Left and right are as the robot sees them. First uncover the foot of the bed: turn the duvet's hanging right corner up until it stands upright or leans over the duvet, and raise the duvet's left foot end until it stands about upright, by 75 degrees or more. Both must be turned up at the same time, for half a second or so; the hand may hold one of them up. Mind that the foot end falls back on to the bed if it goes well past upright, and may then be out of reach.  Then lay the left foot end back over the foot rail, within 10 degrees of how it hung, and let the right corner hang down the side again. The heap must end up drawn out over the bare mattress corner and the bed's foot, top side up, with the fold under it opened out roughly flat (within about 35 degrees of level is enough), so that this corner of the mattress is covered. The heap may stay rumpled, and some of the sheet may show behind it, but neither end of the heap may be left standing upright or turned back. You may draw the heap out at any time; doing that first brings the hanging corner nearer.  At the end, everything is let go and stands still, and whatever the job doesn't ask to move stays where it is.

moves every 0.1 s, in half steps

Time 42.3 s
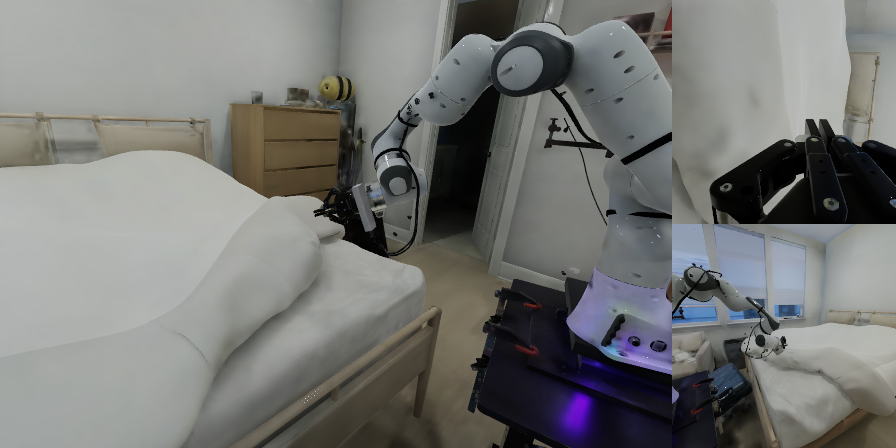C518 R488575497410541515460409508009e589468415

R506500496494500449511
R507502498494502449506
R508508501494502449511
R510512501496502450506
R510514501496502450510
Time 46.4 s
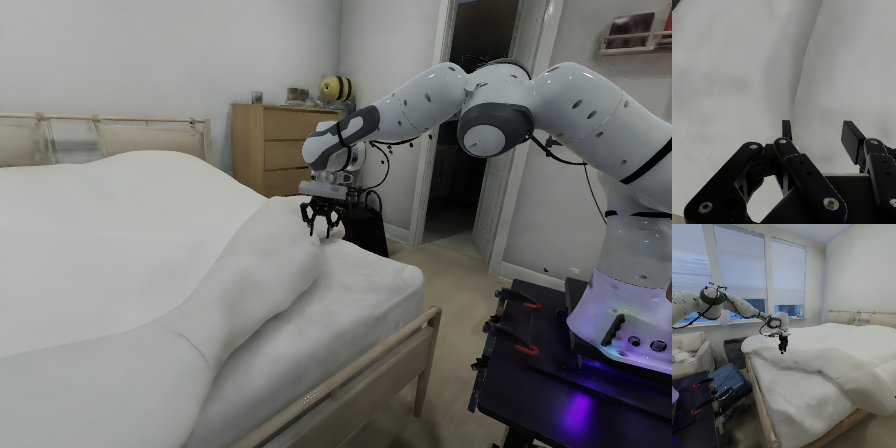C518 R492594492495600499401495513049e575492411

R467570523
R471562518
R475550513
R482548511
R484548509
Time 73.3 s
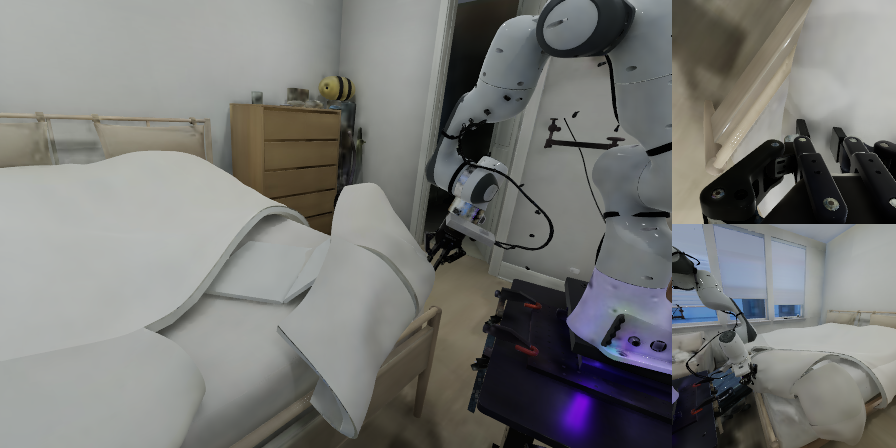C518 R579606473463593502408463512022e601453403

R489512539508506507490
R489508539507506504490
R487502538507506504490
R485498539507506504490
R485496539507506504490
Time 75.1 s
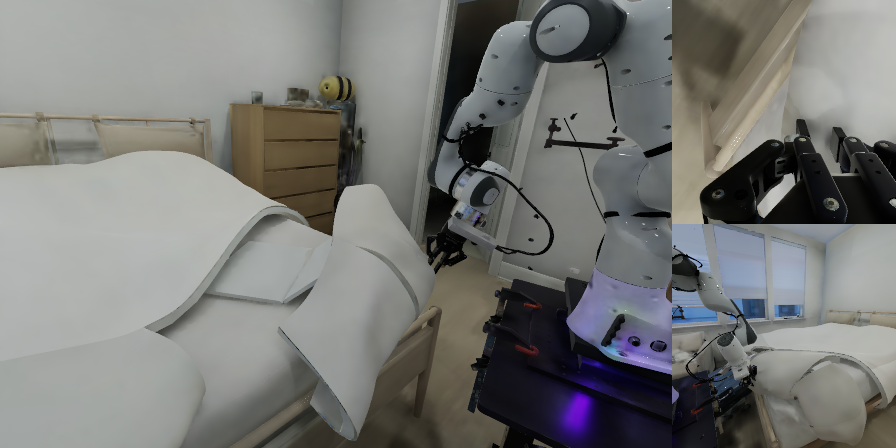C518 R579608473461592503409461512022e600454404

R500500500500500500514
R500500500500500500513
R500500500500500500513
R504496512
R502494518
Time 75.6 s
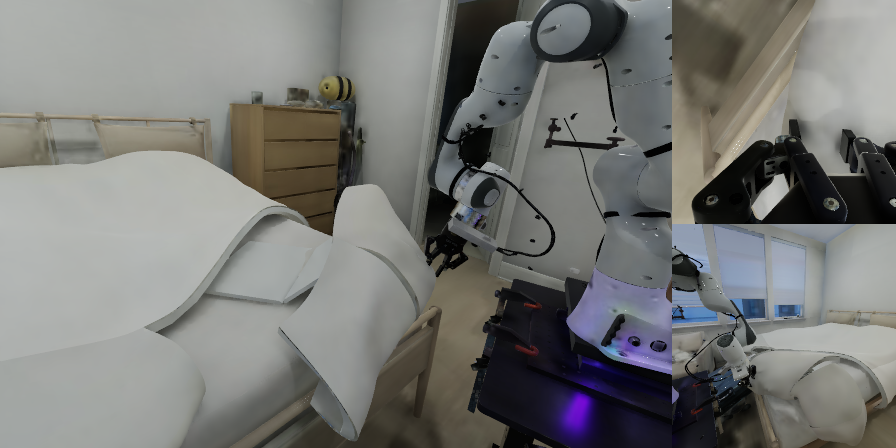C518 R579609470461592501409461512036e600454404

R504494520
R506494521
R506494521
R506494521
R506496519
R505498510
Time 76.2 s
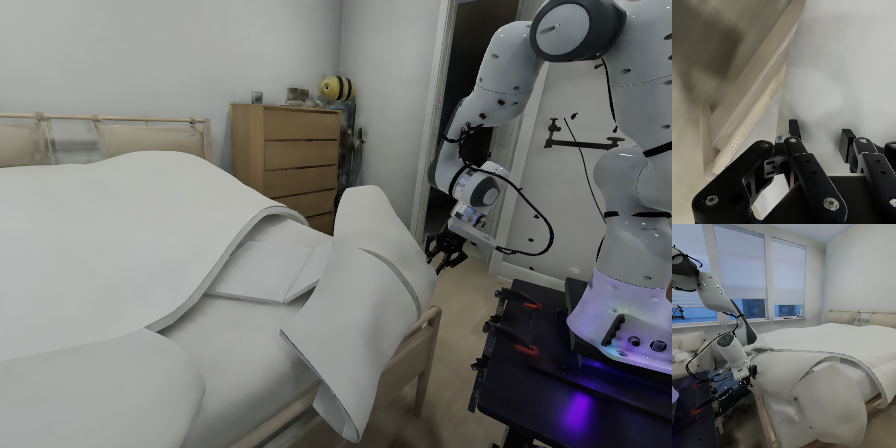C518 R579608472461592502409461512036e600454404

R505494504503500499508
R504490499501500498508
R510474497500500500507
R516460495
R517442493
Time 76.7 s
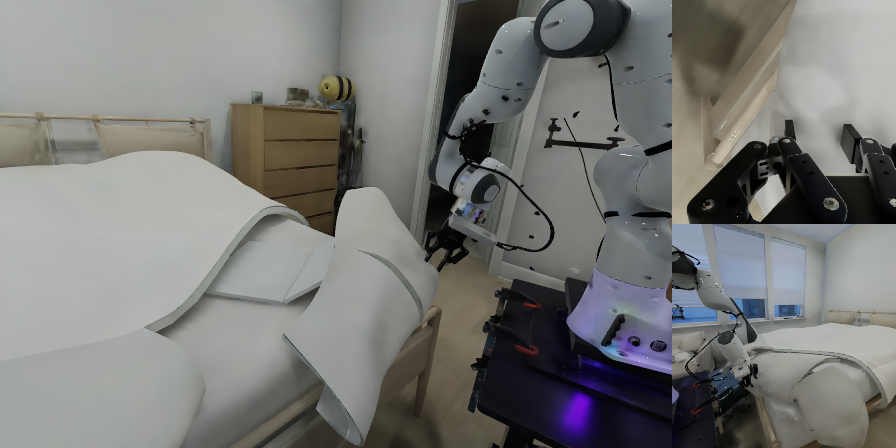C518 R581605475462592504408462510044e603452405

R517430487496504501500
R496420486491520497500
R477418486485536493500
R460420488482544490500
R463444483485536493500
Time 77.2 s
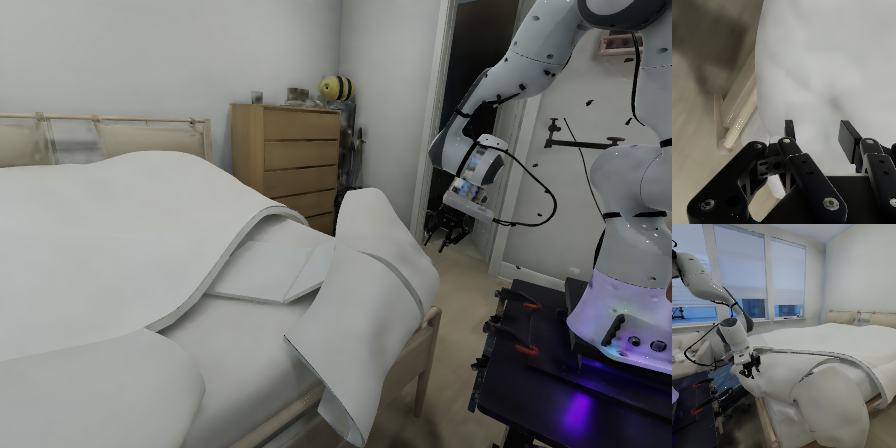C518 R578591478467594506409467523044e618443403

R463450485486538491500
R480470485488530492500
R473462491486538487500
R463452498484544486500
R443448506482552483500
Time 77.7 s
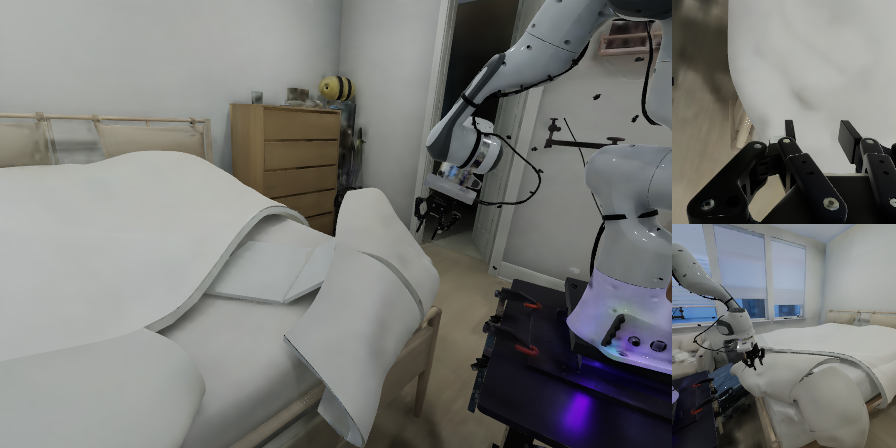C518 R572581480474596506414474544044e625440401

R425450508482556485500
R447470505486542487500
R449484514489540482490
R444494517490544480490
R451500513491538482492
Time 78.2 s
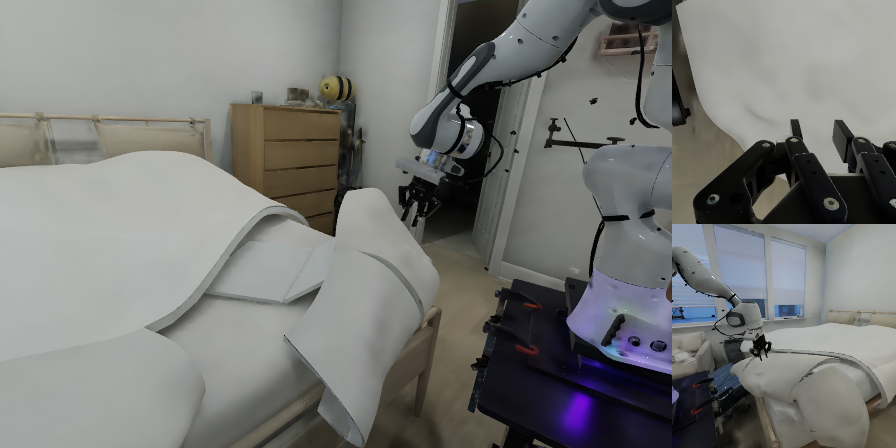C518 R559574483478597504428481567034e617443395

R440504515492540480494
R433506517491546482494
R442508516491540484495
R433508517491542484494
R427508517489546483494
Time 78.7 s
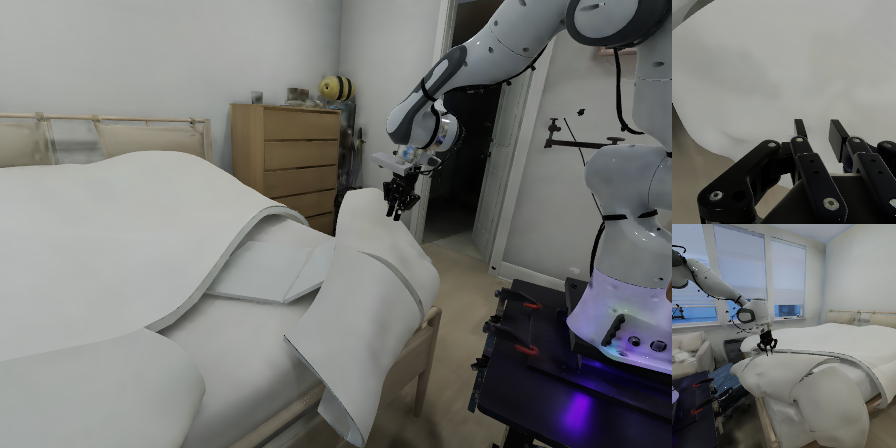C518 R547572487485599505445487582024e604450391

R437510512490540486495
R428510514491540484494
R421512513489544483494
R432514508490538486494
R425518510490540486492
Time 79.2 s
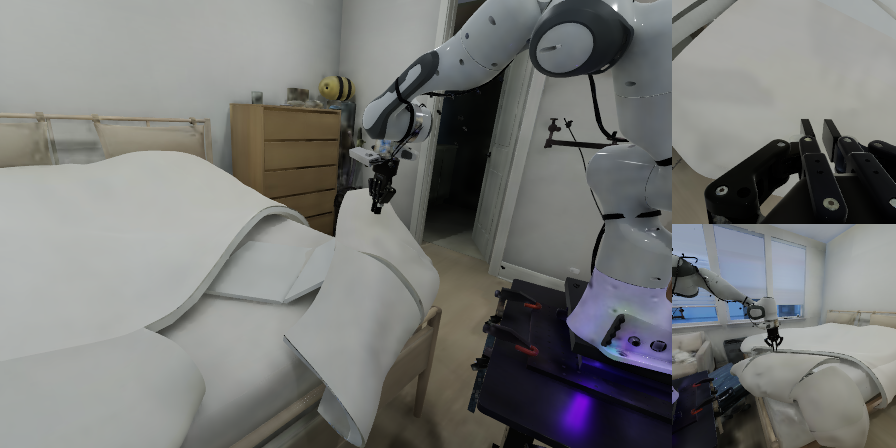C518 R534569492490599504465493593014e593459392

R419524508488544485494
R429526503490538486495
R422538505490536486500
R418548504491536489500
R422552499491532489500
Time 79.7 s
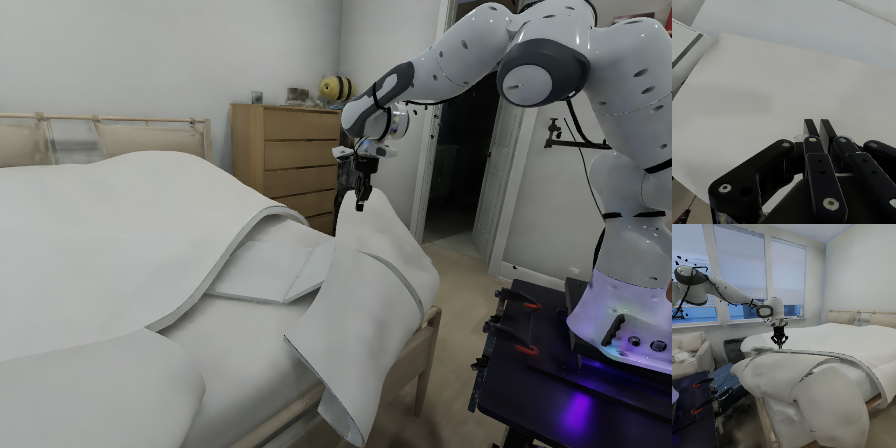C518 R521570497494600503487496599009e585469396

R418560500491532489494
R418562498491532489494
R419564496493530489495
R441556488493522489500
R448556485491520489500
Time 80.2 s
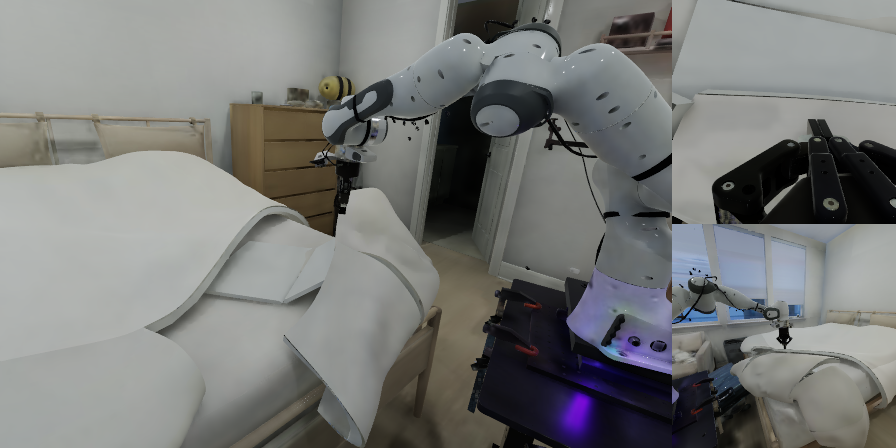C518 R509575501496600504503496600003e578480403

R454552480491518490500
R457550477490518492490
R462548476490516492498
R467548472490512492498
R470546469491510490500
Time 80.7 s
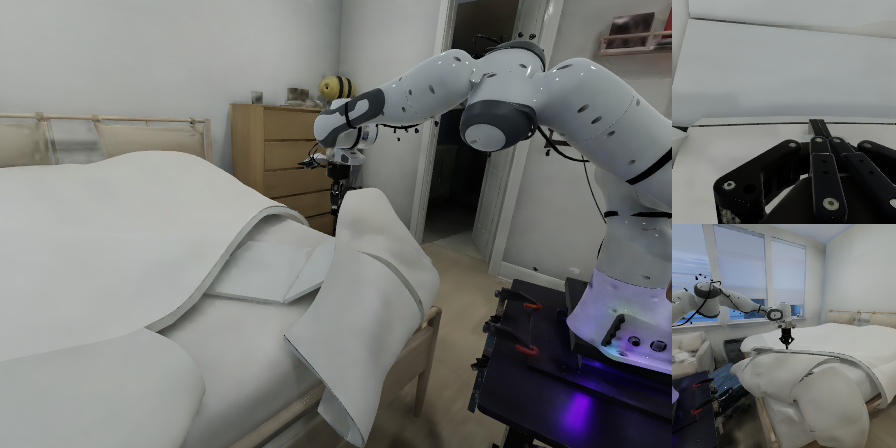C518 R503577503496600504511496599000e576487407

R473546468491510490500
R476548466491510490500
R476548466490510492500
R481548464490508492500
R488546462490506492500
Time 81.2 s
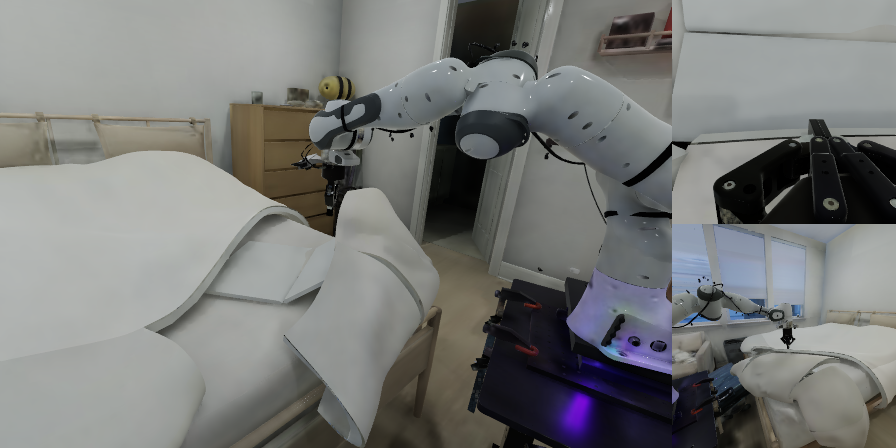C518 R499578505497600504515496599000e576490410

R492544461490506492500
R493542458490504492500
R495542458488504492500
R496542456488504492500
R496536467492502493500
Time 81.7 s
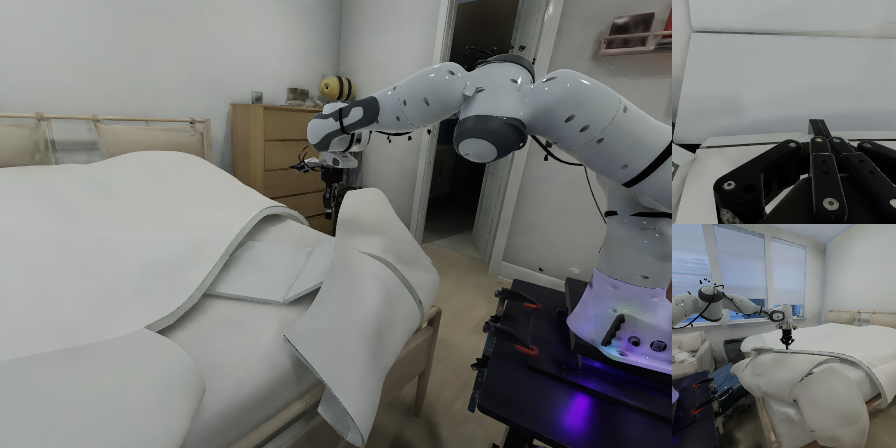C518 R498581501498600501516499599000e575492410

R498526480496502494500
R499512489
hold
R502492501
R501490503
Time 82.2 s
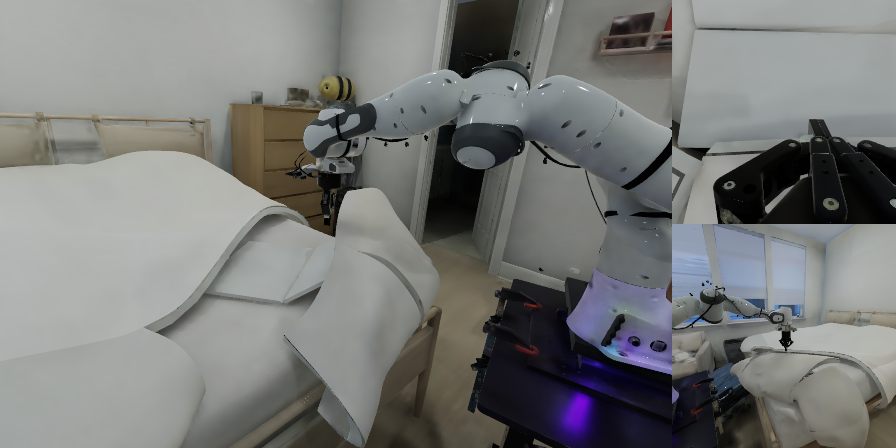C518 R498584499501600500517500599000e574495410

R503492503
R502496501
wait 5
R502528501
R504558506499500497500
R506560508
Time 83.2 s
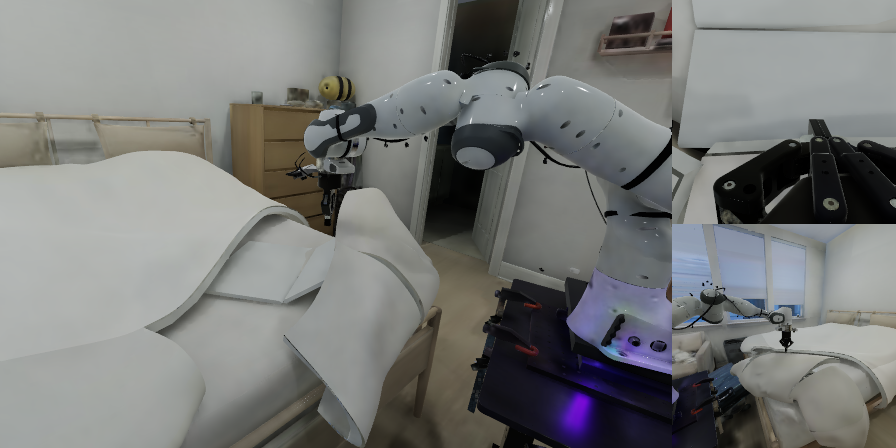C518 R499586499501600498518501598000e574495411

R505580516
R500592523503498497500
R496576524504498499500
R493582527507496498500
R492584529507496498500
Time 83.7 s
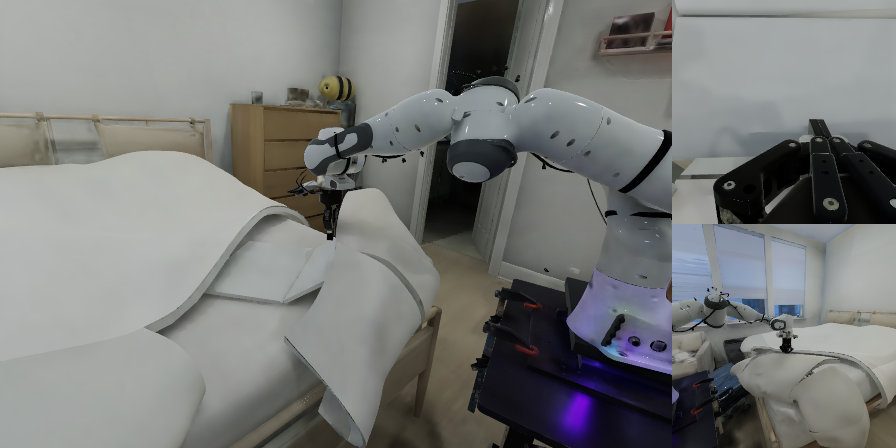C518 R501599500504600496518503598000e573502414

R492584525506496500500
R492584525506498500500
R497576522506498500500
R500570519506500500500
R502564518508500503500
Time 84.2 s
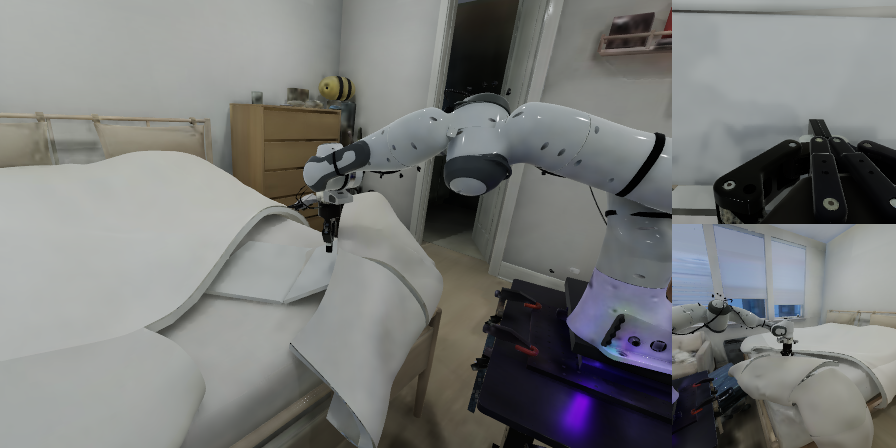C518 R501610501504600496517503598000e573509417

R506560515506500502500
R510558514506500500500
R514556513
R514546515
R514546513
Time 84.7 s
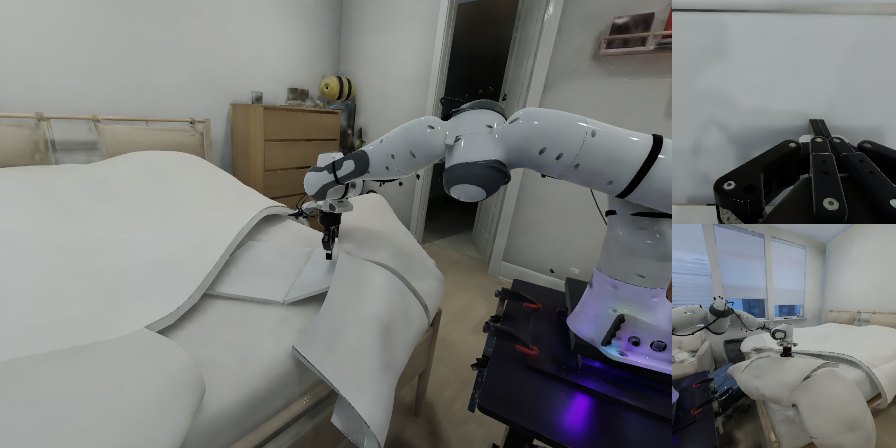C518 R501616501504600497518502598000e573512417

R516542514
R518542515
R518542515
R520544515
R522544516
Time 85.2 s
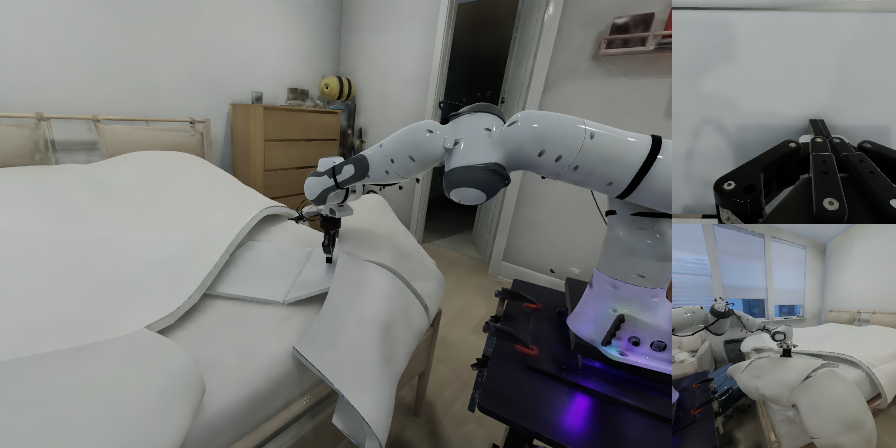C518 R501619501503600497518502598000e573513417

R522540516
R520536515
R520534515
R520534515504496499500
R520534515504496499500
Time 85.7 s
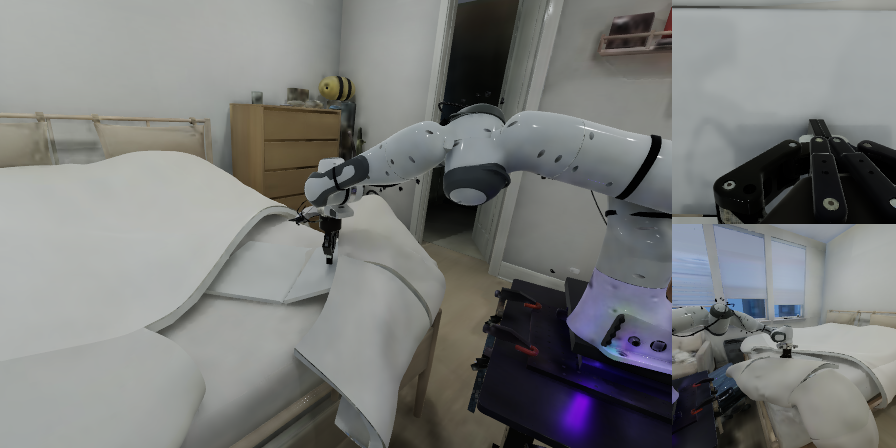C518 R502621501503600497518502598000e573514417

R518532515504496499500
R515526511
R512520508
R510516508
R508512507
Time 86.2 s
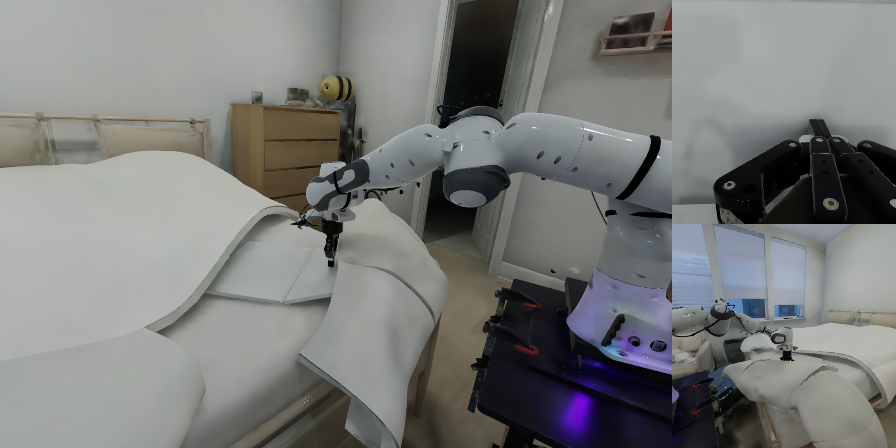C518 R503623502503600498517501598000e573515417

R506510506
R505508504
R503504503
R504502501
hold
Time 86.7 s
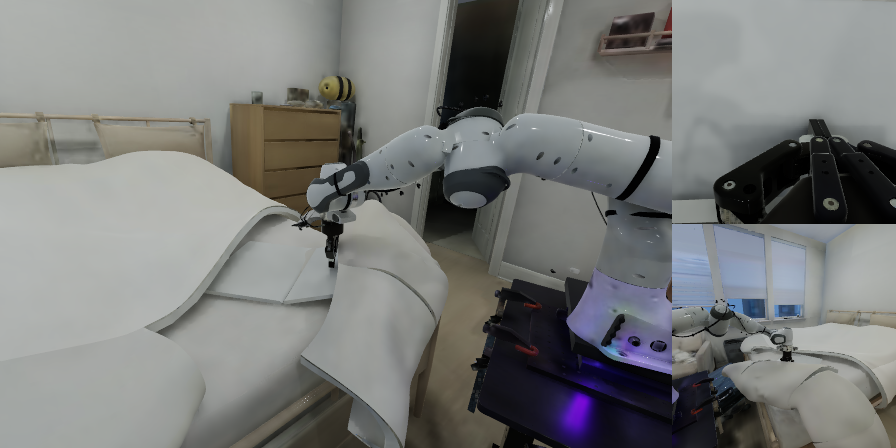C518 R504624502503600499517501599000e573515417

hold
R520506498499500491500
R535510495499500485500
R551512492497500478500
R565514488497500472500
R572512486496502473500
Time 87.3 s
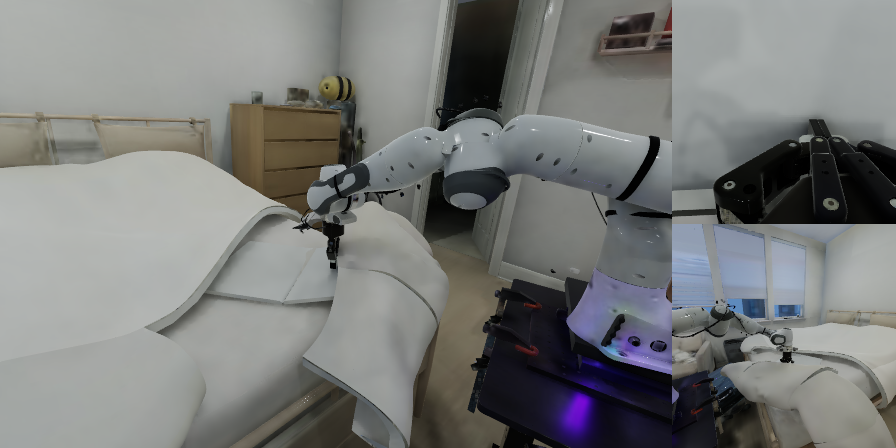C518 R505625503506600499515500599000e573516417

R583510486496502475500
R592508483494504475500
R603506482494504475500
R608504480494504475500
R611502478493502477500
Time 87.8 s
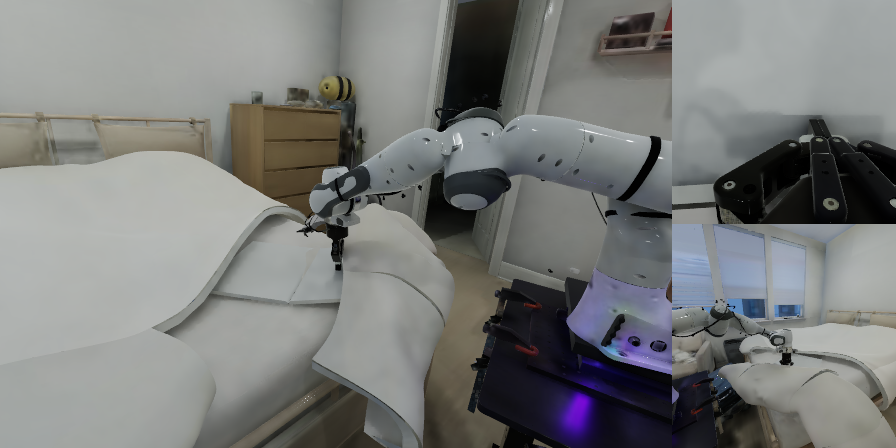C518 R511627503510600500516499599000e572516415

R610500476493502478500
R608498473492502480500
R606496473494504481500
R603494471493504483500
R601492471494504485500
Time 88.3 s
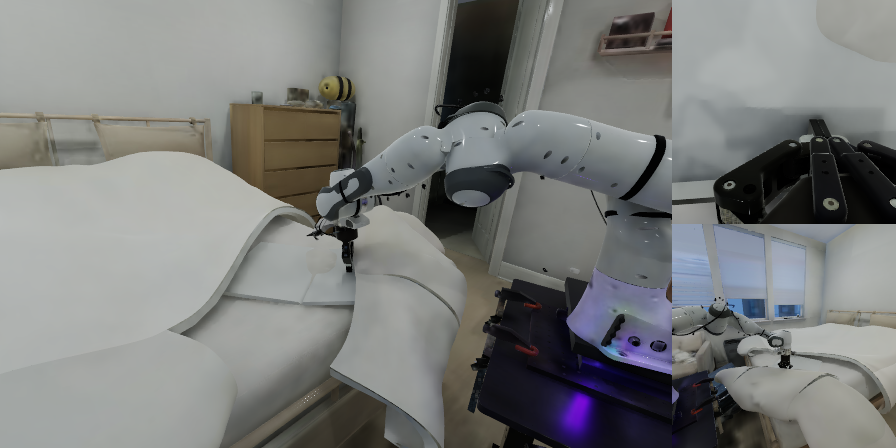C518 R520628503514599500516498599000e571513412

R599490470494502487500
R594490466493502489500
R590488465493504489500
R585484461492504491500
R579482461492504493500
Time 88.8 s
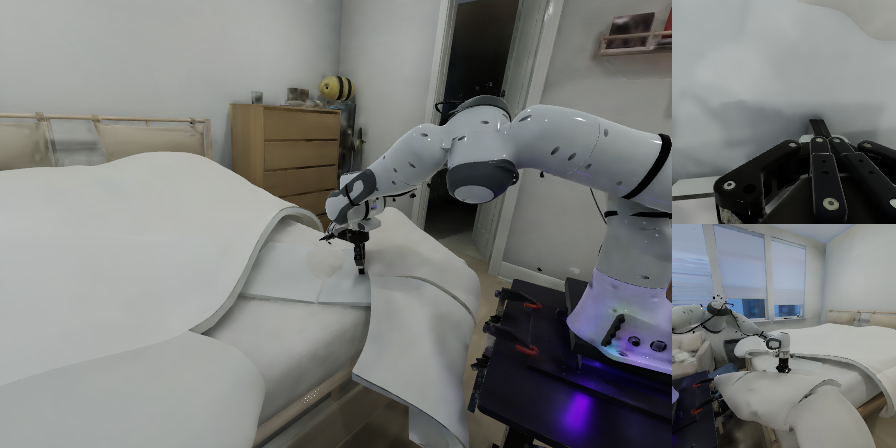C518 R531629503517599501515497599000e571510408

R572480461491504495500
R570478462491504495500
R568478462490504492500
R561478464490504492500
R559478463490506492500
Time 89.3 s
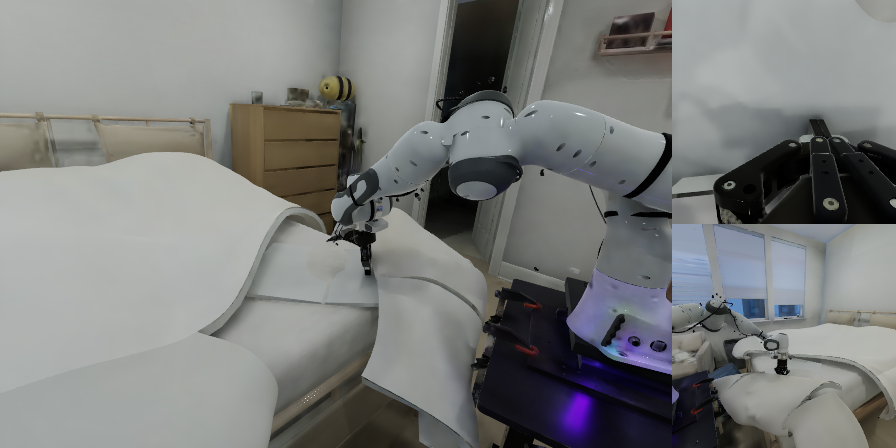C518 R536629502517599501515497599000e571508406

R556478464489506494500
R558478465491504495500
R560478466491504495500
R556478464492504493500
R552478465490504492500
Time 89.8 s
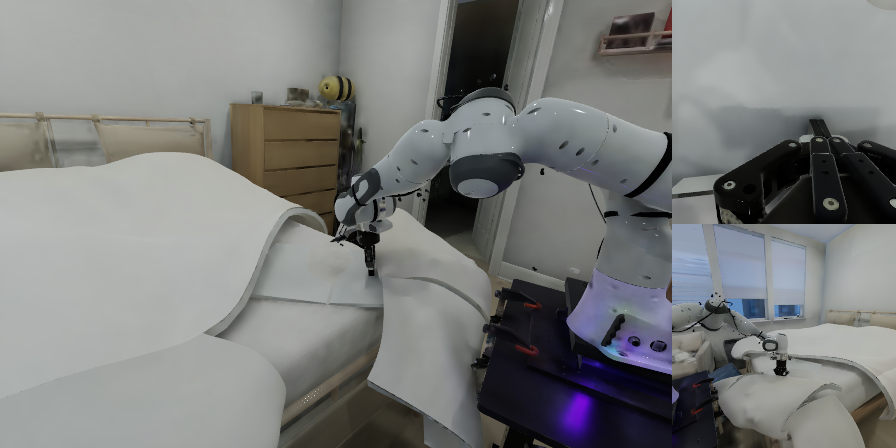C518 R539629501516599501515496599000e571507405

R546478465490504492500e504462489
R543478466489506494500
R541478467489504494500
R541478467489504494500
R538478469490504492500
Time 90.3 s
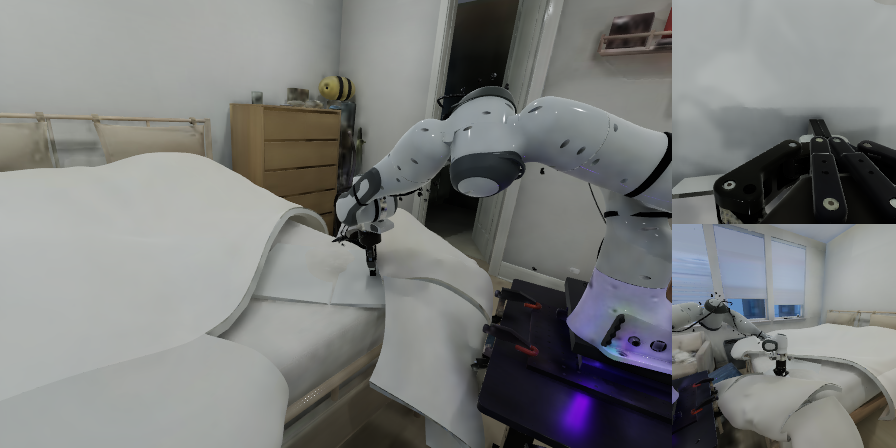C518 R540629501516599501515497599000e571507405

R536478468490504492500
R536478468492504493500
R536478468492504493500
R534478467492504493500
R534478467489504494500
R534478469489504494500
R534478469489504494500
R534478469489504494500
R534478469489504494500
R534478469489504494500
R500500500500500500500
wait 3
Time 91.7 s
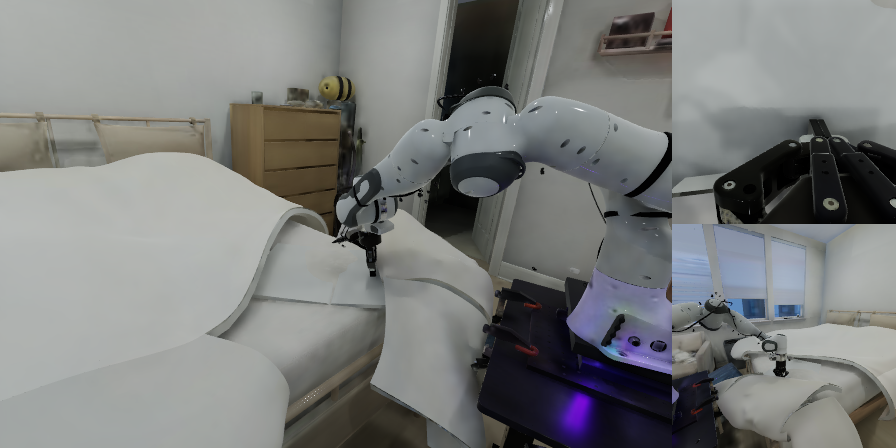C518 R540630501516599502515496599000e571506405

R502496501
R502494501
R502494501
R502494501
R502494501
R487478502497502503500
R473460504493504508500
R466432506494506513500
R460404505494508519500
R460368499494512523500
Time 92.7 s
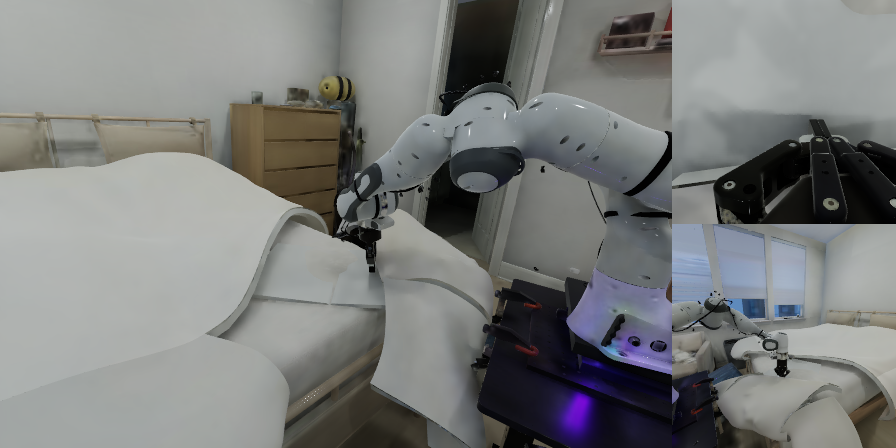C518 R539625504513599502517496598000e571503406

R464342488495514528500
R472328478495516532500
R479326468495518534500
R501342473499522535500
R520358484500528536500
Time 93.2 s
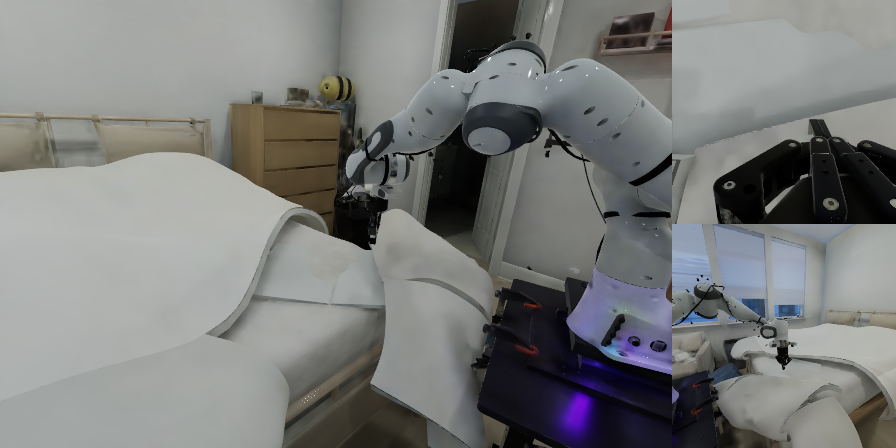C518 R539600508499600504528496596000e576486403

R540390501504532533500
R551414513504532531500
R553430518507532530500
R551436524507532528500
R549434525507532528500
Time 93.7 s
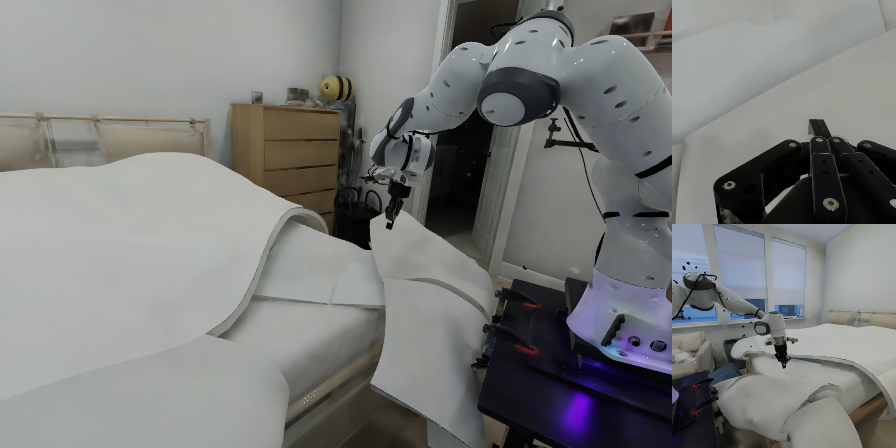C518 R553589514488599511548496588000e581475401

R545432528509532529500
R520440515507522523500
R520440517507522523500
R522438522508524526500
R533434532509530529500
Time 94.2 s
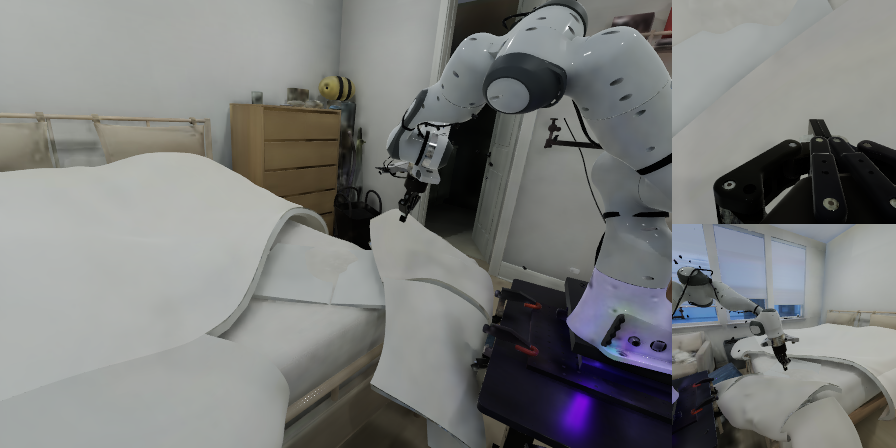C518 R565584521483597519562495578000e585470402

R518440521507522523500
R519438524506522525500e528462497
R523436531510524527500
R535432541511528529500
R518442529509520524500
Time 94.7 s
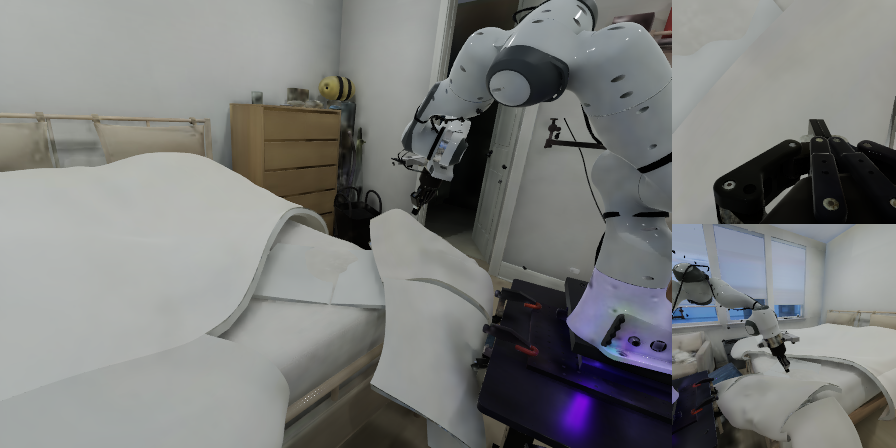C518 R576578527480594527574497567000e587467403

R521442530508522526500
R525442538510524527500
R537438546511528529500
R549442548511528529500
R553448550511526529500
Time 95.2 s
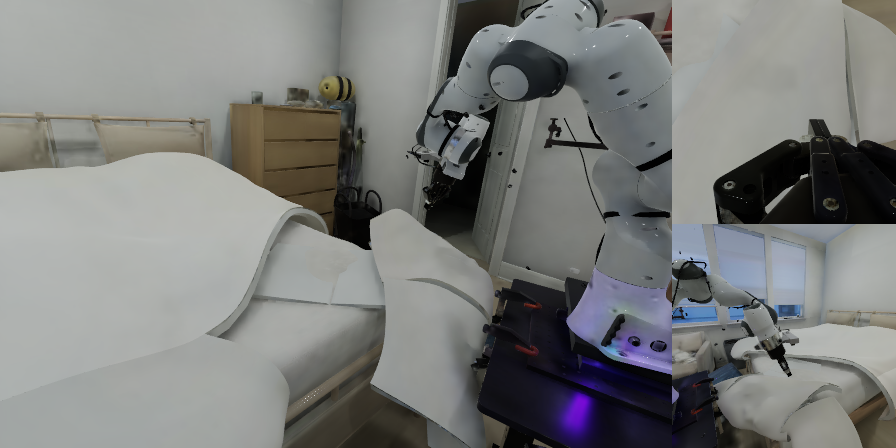C518 R589574533478591536585499553000e590465406

R555452548513524530500
R530456537510516527500
R530458537511516525500
R531458540513518525500
R543460546514522526500
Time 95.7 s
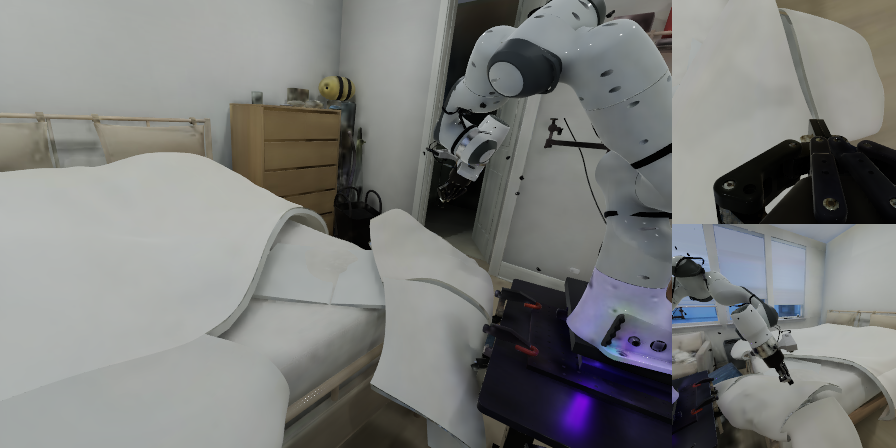C518 R603573539476587543591504541000e593463412

R529462539511516523500
R535462541511516523500
R535462546513518525500
R544464551514520526500
R528464543513514523500
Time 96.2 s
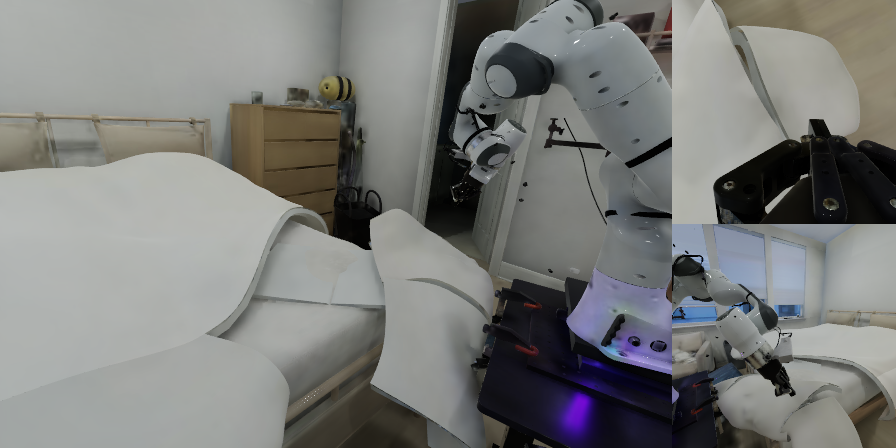C518 R617573545477583550595509529000e595463418

R531464544513516523500
R534462550513516525500
R537462553514518526500
R527462551513514523500
R518462553513510523500
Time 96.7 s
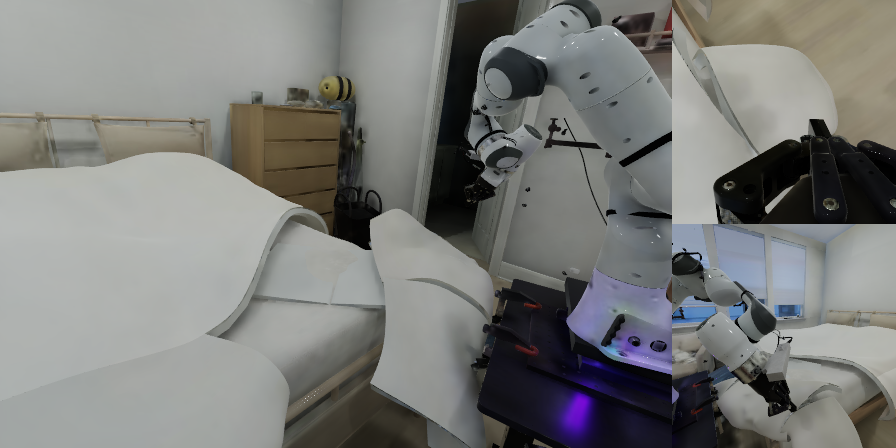C518 R631573549479580556598513517000e598464424

R508460551514508522500
R503460552514508520500
R500460549513506519500
R495462547513504517500
R489462545511502517500
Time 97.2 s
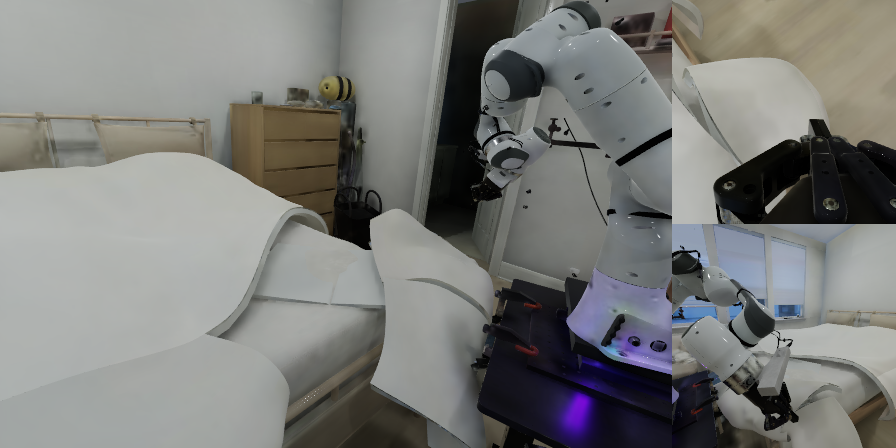C518 R638573552480578560598517511000e600464428

R487462544512502515500
R485462544512500515500
R485464544512500515500
R487464544512500515500
R483464543511500512500
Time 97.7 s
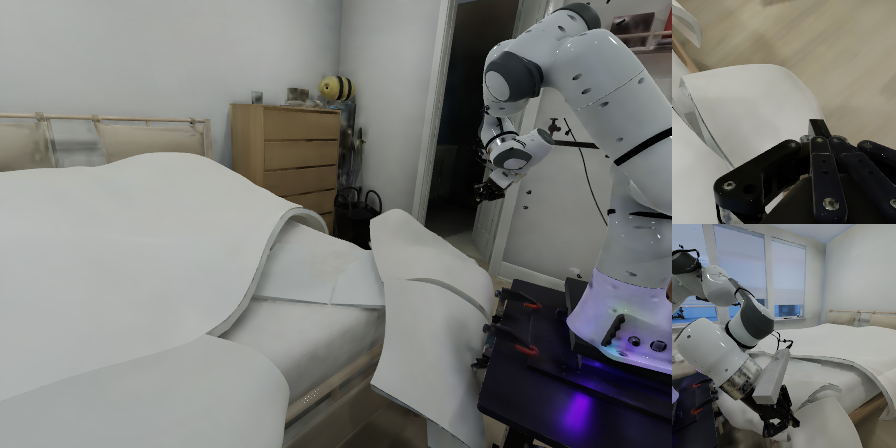C518 R641573553480576561598520508000e601464429

R478464539511498512500
R473464537511498512500
R471466537511498512500
R471466537511496512500
R473466535509496510500
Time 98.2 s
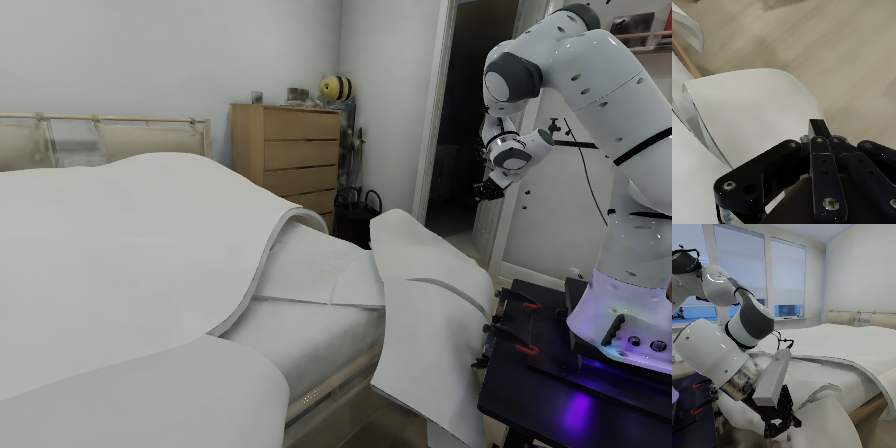C518 R640572555478575563597522508000e601464430

R479470531508496507500
R487476519506498506500
R495486509
R499494502
hold
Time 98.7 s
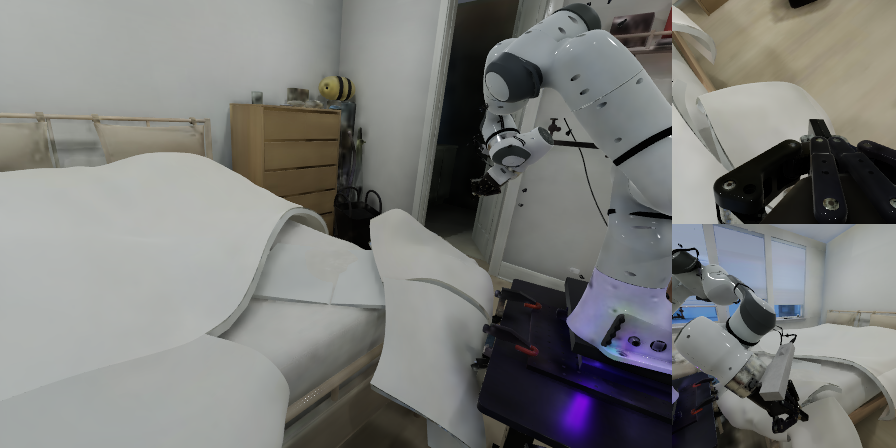C518 R638568558475572565596525510000e602464430

hold
R499502496
R499502496
R499502496
R499502496
R499502496
R499502496
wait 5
R506516502495510509500
R514532503491522520500
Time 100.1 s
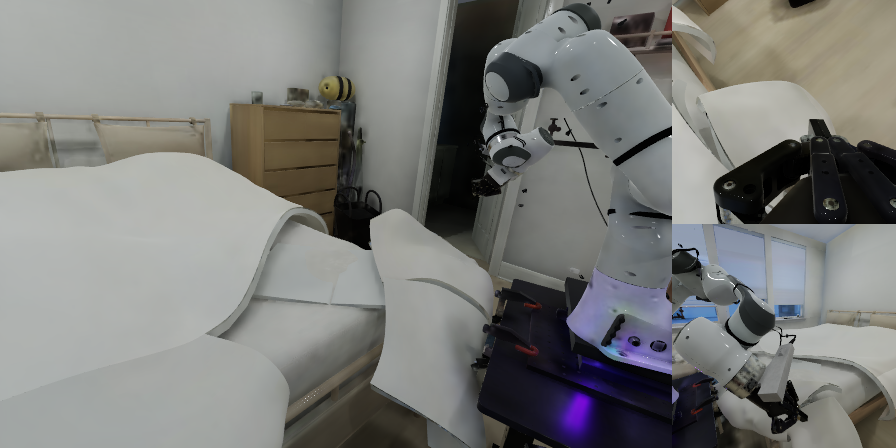C518 R638569558475572565596526508000e602464431

R521548505487532532500
R527558509485536537500
R530562512485538539500
R530560517485540539500
R527560520485540539500
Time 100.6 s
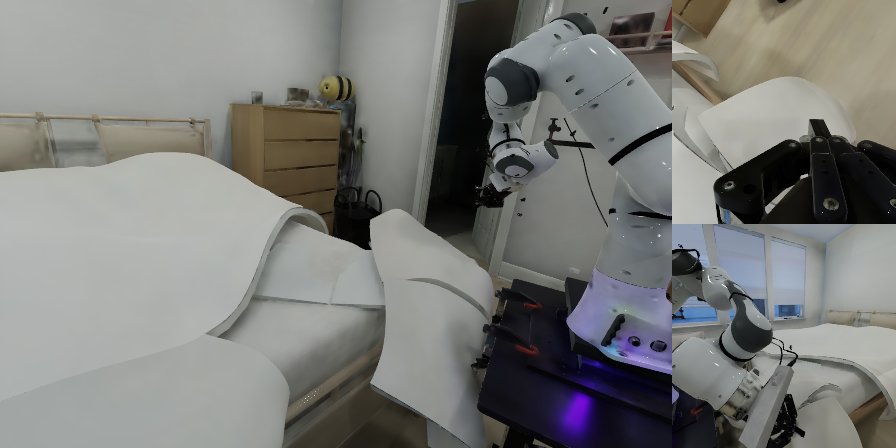C518 R642578557473571565587546486000e605466437

R524560523485540539500
R524560523485540539500
R526562522485540539500
R528564522483540538500
R529564520483540538500
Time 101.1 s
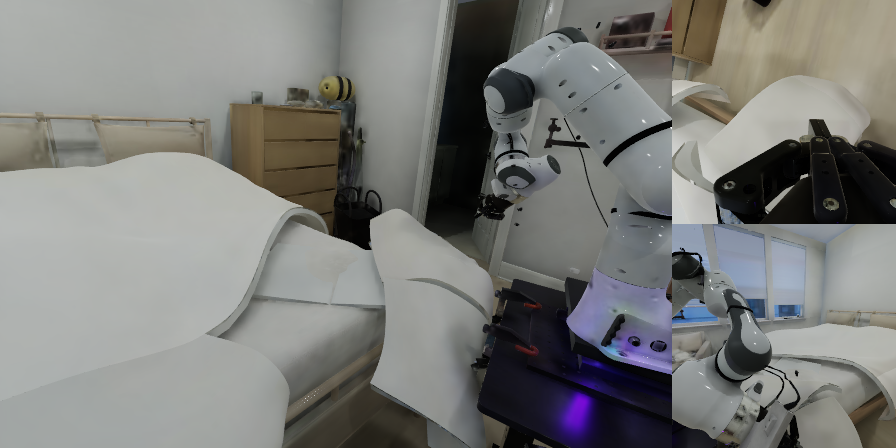C518 R646588558471570565568563463000e608471444

R529566520483542538500
R527566520485542539500
R527568520485540539500
R528568518484540541500
R530568519482540540500
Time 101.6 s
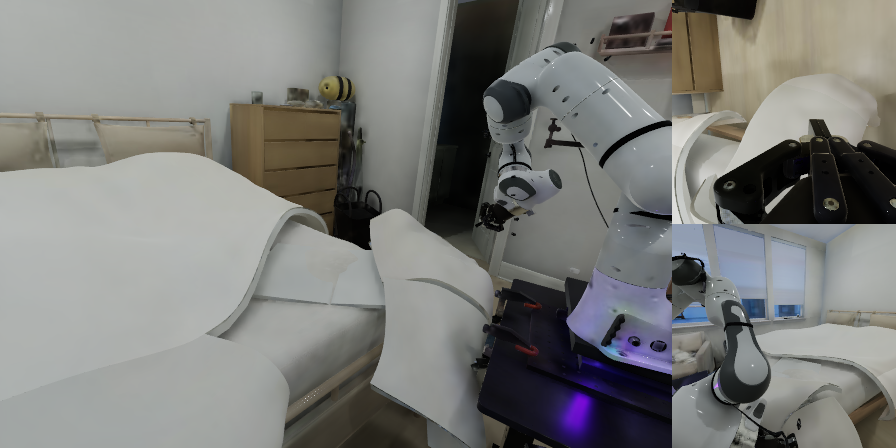C518 R650598560470568567541572444000e612476451

R530568519482540540500
R530568519484540541500
R528570516484540541500
R529568514485538537500e560528546
R525564513485534533500e566522541
